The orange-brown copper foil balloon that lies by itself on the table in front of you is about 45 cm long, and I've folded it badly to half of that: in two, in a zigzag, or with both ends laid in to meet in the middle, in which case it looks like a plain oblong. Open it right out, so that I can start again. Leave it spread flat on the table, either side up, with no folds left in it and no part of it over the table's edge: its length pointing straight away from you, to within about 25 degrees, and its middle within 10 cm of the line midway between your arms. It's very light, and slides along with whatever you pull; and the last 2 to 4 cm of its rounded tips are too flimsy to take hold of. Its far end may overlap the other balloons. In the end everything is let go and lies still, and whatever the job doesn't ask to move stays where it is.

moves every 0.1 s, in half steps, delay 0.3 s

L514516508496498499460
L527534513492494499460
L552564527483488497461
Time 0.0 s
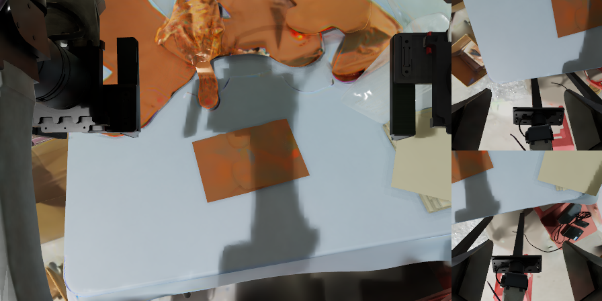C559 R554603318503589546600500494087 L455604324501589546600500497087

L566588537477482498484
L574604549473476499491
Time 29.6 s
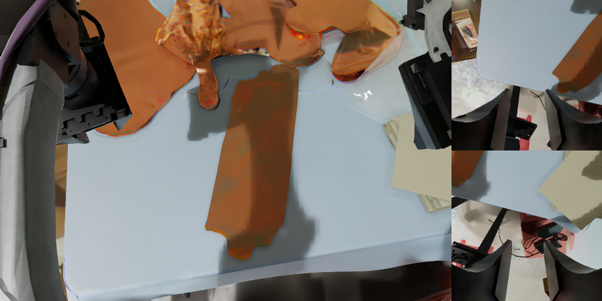C559 R558613324484591539592499540040 L452611328482589542592500539040

R495490507505500503500
R497494505
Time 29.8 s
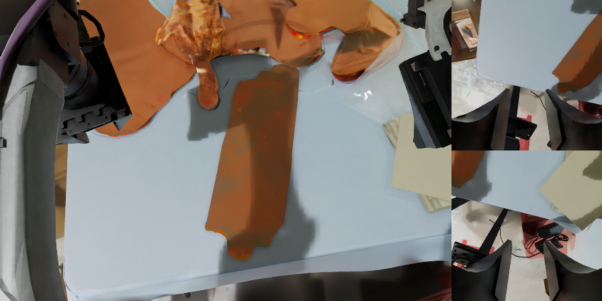C559 R557613324483590540592500539040 L452611328482589542592500539040

hold
hold
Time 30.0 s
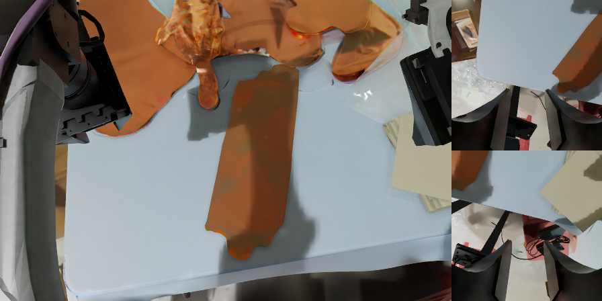C559 R557612324482589541592501539040 L452611328482589542592500539040

hold
hold
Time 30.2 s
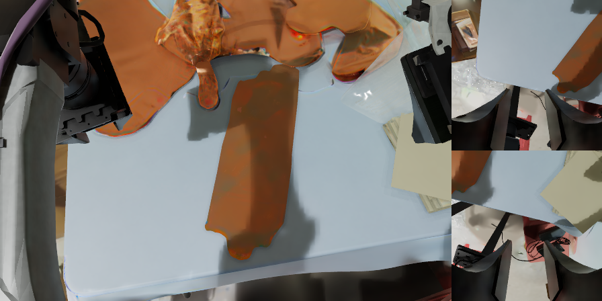C559 R557611325482589542592501539040 L452611328482589542592500539040

hold
hold
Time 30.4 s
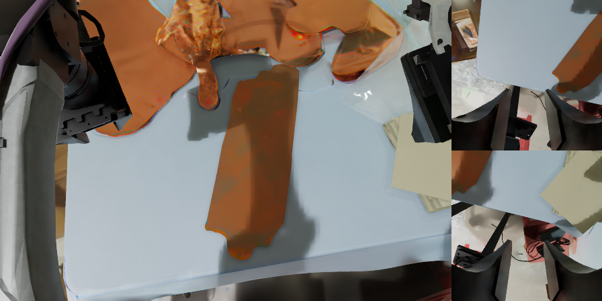C559 R557611325481589542592501539040 L452611328482589542592500539040

hold
hold
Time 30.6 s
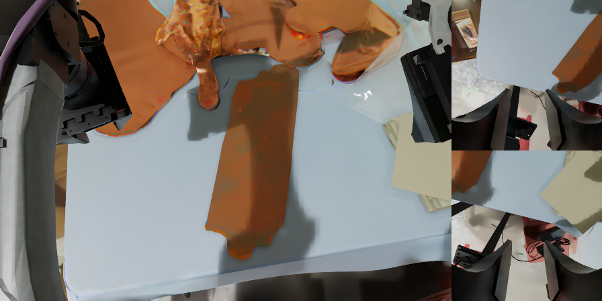C559 R557611325481589542592501539040 L452611328482589542592500539040

hold
hold
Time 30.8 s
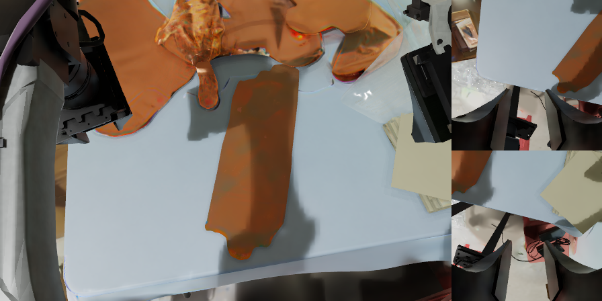C559 R557611325481589542592501539040 L452611328482589542592500539040

hold
hold
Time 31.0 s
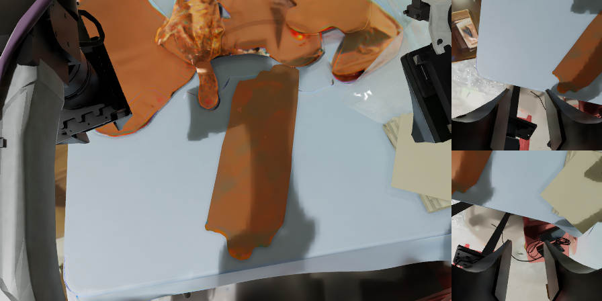C559 R557611325481589542592501539040 L452611328482589542592500539040

hold
hold
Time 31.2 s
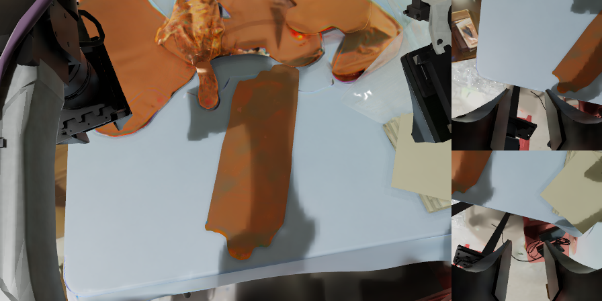C559 R557611325481589542592501539040 L452611328482589542592500539040

hold
hold
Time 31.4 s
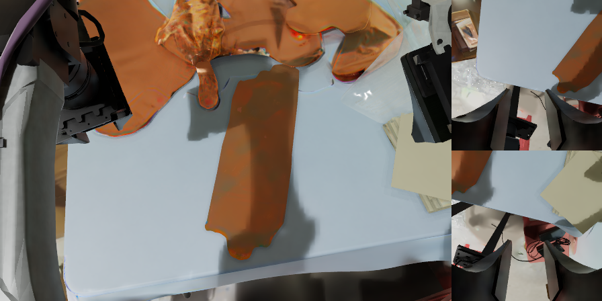C559 R557611325481589542592501539040 L452611328482589542592500539040

done
